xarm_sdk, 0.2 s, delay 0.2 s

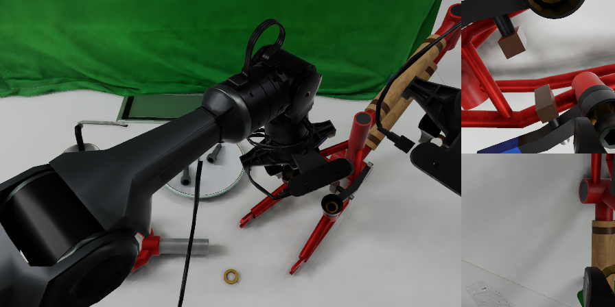R 323 -236 240, 44 -18 -88, 63 76 16, 23. L 383 -73 113, 25 -21 -95, -29 92 -28, 32. Camera 33 40 536, 67 -3 -75, 0 -100 3
right.set_servo_cartesian([323.3, -236.4, 240.2, 169.9, 26.5, 136.0])
right.set_gripper_position(199)
left.set_servo_cartesian([383.1, -73.2, 112.9, -163.6, 9.6, -159.8])
left.set_gripper_position(276)

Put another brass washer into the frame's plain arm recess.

right.set_servo_cartesian([323.2, -236.1, 240.1, 169.9, 26.4, 136.1])
right.set_gripper_position(156)
left.set_servo_cartesian([378.8, -74.6, 112.8, -163.8, 9.2, -159.9])
left.set_gripper_position(269)
